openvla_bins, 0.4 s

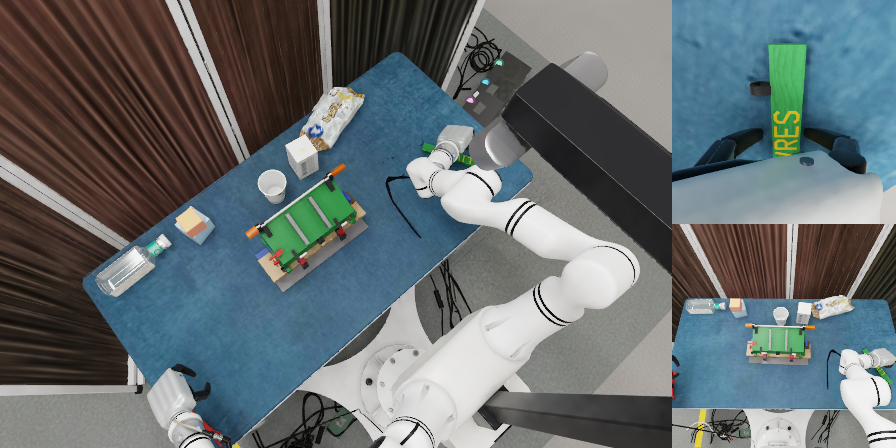R 327 -199 1334, 6 43 90, 33 -86 39, 39, tips -9 70 130, -9 130 136, -15 88 81, -33 87 76, -52 92 73. L -300 343 1016, 32 4 94, -81 -51 30, 30, tips -7 72 138, -6 124 144, 6 89 89, 23 90 84, 42 97 82. Camera 1201, 0 -33 -94

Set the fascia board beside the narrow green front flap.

127 127 129 128 128 128 76 128 128 128 128 128 128 128 128 128 128 128 128 128 128 128 128 128 128 128 128 128 75 128 128 128 128 128 128 128 128 128 128 128 128 128 128 128
